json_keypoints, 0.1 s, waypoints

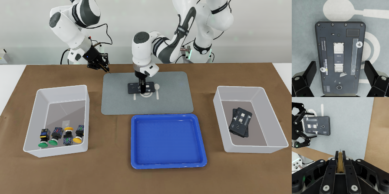R 320 -209 115, -4 47 -88, 6 -88 -47, 11. L 363 -19 9, 0 0 -100, 100 7 0, 87. Camera 1037 -33 853, -58 3 -81, 3 100 2
{"right": {"points": [324.4, -265.3, 221.0, 319.2, -194.9, 122.7, 321.1, -222.4, 107.9]}, "left": {"points": [363.3, -19.0, 129.0, 416.9, -14.8, 9.0, 309.7, -22.6, 8.9]}}

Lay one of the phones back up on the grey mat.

{"right": {"points": [324.6, -266.0, 220.6, 319.6, -199.5, 120.4, 320.9, -217.0, 110.7]}, "left": {"points": [363.1, -18.8, 148.7, 416.8, -15.2, 28.7, 309.4, -22.5, 28.7]}}
